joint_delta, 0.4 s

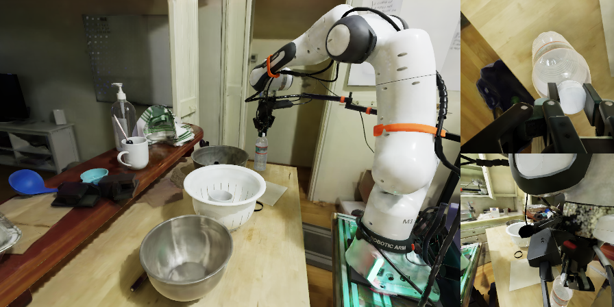R joints -24 16 -20 -104 7 121 -20, 469 -422 195, 1 0 -100, 46 89 1, 27. Camera 212 636 512, 35 -86 -37, -92 -39 4

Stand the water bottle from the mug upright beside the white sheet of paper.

R496499504500500500500527
